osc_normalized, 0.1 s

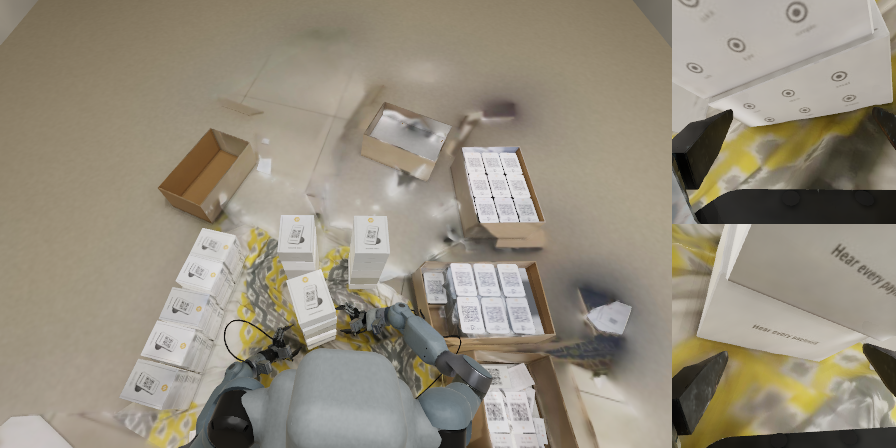R 338 19 72, 0 85 -53, 75 35 57, 101. L 260 181 74, 61 -59 -52, -79 -38 -48, 101. Camera 47 19 1499, 48 2 -88, 7 -100 1

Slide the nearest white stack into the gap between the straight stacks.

[-0.005, 0.006, -0.017, 0.000, 0.000, 0.000, -1.00, -0.006, -0.005, -0.021, 0.000, 0.005, 0.012, -1.00]
